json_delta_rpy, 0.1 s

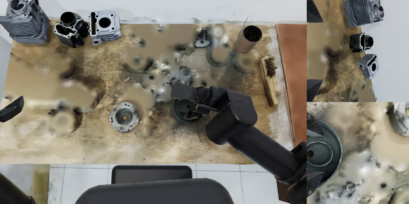R 381 -126 32, 17 26 -95, 97 -22 12, 69. L 365 447 219, 75 -29 -59, -36 -93 0, 103. Camera 159 -4 853, 27 1 -96, 2 -100 0

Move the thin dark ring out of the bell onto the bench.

{"right": {"position": {"x": -0.3, "y": 0.1, "z": -0.8}, "rotation": {"roll": -0.2, "pitch": -0.1, "yaw": -0.3}, "grip": 0.39}}
